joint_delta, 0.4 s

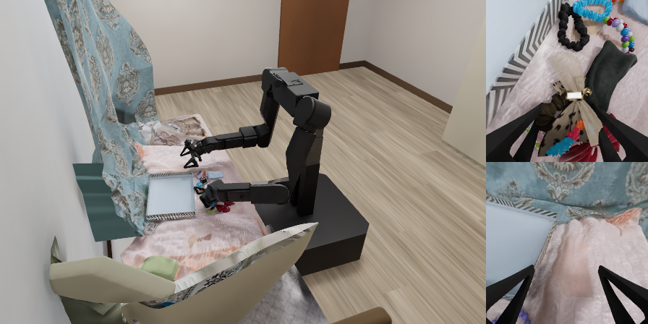R joints -6 9 0 -86 -1 0 33, 613 -273 78, 85 -8 -51, -1 -99 14, 99. L joints 29 -14 -35 65 30 -48 -62, 541 49 19, 3 -45 -89, -94 -31 13, 73. Torso joints 185. Base. Camera 843 1425 1220, -27 -78 -56, -95 32 0

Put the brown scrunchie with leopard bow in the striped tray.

R500500500500500500500499 L515500502482512487495495
